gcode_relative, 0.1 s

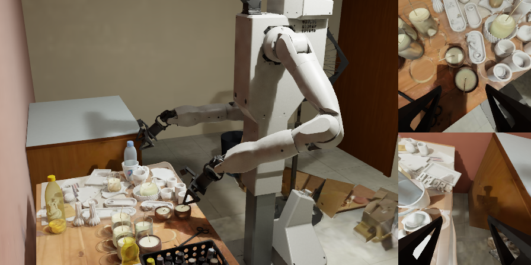R 584 -303 131, 75 -9 -65, 1 -99 15, 89. L 486 282 97, 56 -31 -77, -50 -87 -1, 87. Base. Camera 916 1784 958, -29 -89 -34, -95 31 0

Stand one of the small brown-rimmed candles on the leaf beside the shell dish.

T1 G91 G1 X0.0 Y0.0 Z0.0 A0.0 B0.0 C0.0 S89.1
T2 G91 G1 X-0.1 Y0.0 Z-3.3 A0.1 B0.2 C0.0 S87.8
